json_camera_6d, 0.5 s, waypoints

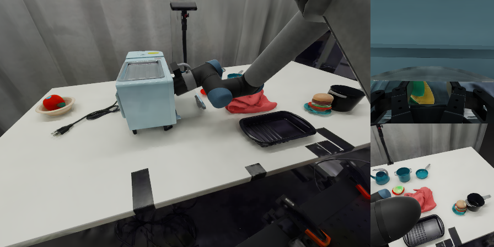R -146 -101 609, -92 39 5, -21 -59 78, 50. Camera 379, -3 -80 -60
{"arm": {"position": [-0.146, -0.101, 0.609], "rotation": [-0.340, -0.708, -0.620, -0.207, -0.586, 0.783], "gripper": 0.050}}

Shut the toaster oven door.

{"arm": {"position": [-0.093, -0.126, 0.603], "rotation": [-0.366, -0.696, -0.617, -0.207, -0.586, 0.784], "gripper": 0.050}}
